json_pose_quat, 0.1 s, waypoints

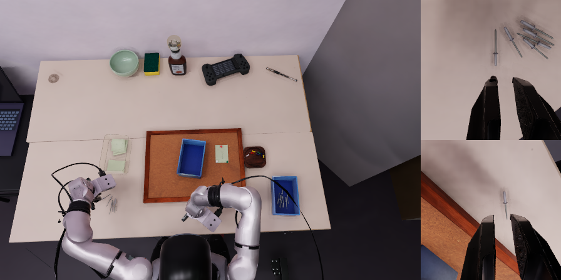R 190 -9 62, 0 0 -100, -78 62 0, 15. L 255 354 62, -1 1 -100, -86 -52 0, 13. Camera 67 -46 1130, 35 -2 -94, -3 -100 1
{"right": {"position": [0.190, -0.009, 0.062], "rotation": [0.001, 0.435, -0.901, 0.000], "gripper": 0.015}, "left": {"position": [0.255, 0.354, 0.062], "rotation": [0.002, -0.871, 0.491, 0.008], "gripper": 0.013}}

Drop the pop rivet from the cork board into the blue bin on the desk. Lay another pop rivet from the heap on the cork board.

{"right": {"position": [0.190, 0.001, 0.060], "rotation": [-0.002, 0.445, -0.895, 0.002], "gripper": 0.016}, "left": {"position": [0.257, 0.362, 0.062], "rotation": [-0.001, -0.873, 0.487, 0.006]}}
